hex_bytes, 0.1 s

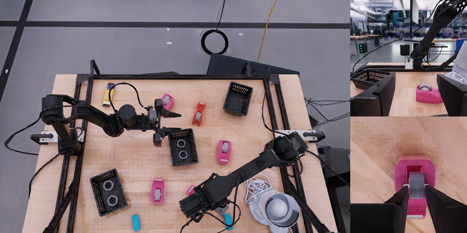R 132 996 92, -1 100 0, -63 0 -77, 18. L 33 870 354, 100 -5 0, 0 0 -100, 49. Camera 1060, 2 92 40, 100 -3 0

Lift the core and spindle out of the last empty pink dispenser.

8037FF76A800800800FFF8008008008008008006A4
